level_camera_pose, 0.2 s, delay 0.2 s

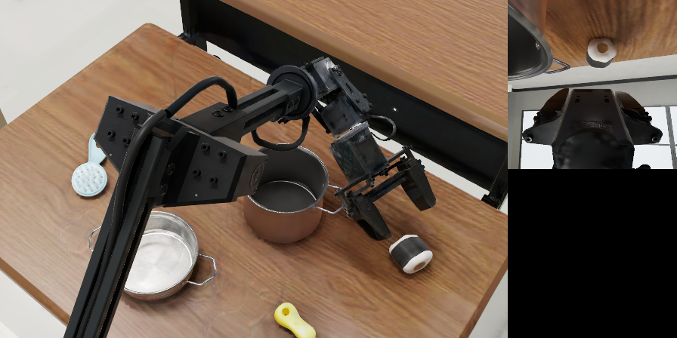R 149 529 350, 51 51 -69, 81 -3 58, 51. Camera 610, 0 79 61, 100 0 0
R537632337551551431581497558051

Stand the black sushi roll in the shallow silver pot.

R540636337546555430584499554052
